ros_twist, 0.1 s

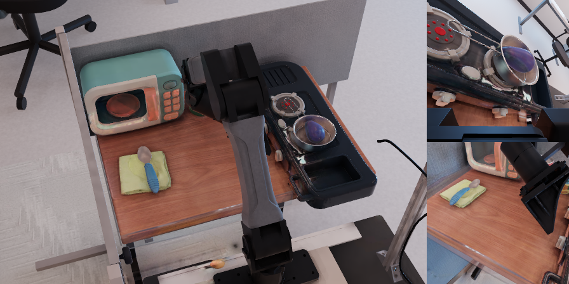R 293 -105 37, -32 -80 -50, -78 -7 62, 36. Camera -486 266 999, 64 -21 -74, -31 -95 0

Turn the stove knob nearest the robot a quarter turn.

twist: {linear: {x: 0.000, y: 0.000, z: 0.000}, angular: {x: 0.00, y: 0.00, z: 0.00}}
gripper: {position: 0.036}
